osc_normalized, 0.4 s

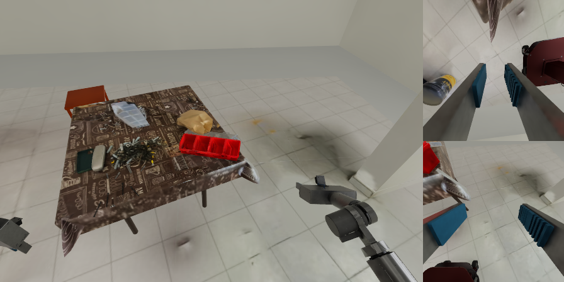R 519 -381 92, 73 -2 -68, -2 -100 0, 74. L 284 585 103, 0 -1 -100, -18 -98 1, 25. Base. Head 0 43. Camera 57 2 761, 73 0 -68, 0 -100 0

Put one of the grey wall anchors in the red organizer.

[0.000, 0.000, 0.000, 0.000, 0.000, 0.000, -1.00, 0.000, 0.000, 0.000, 0.000, 0.000, 0.000, 0.33, 0.105, -0.058, -0.013, 0.000, 0.000]
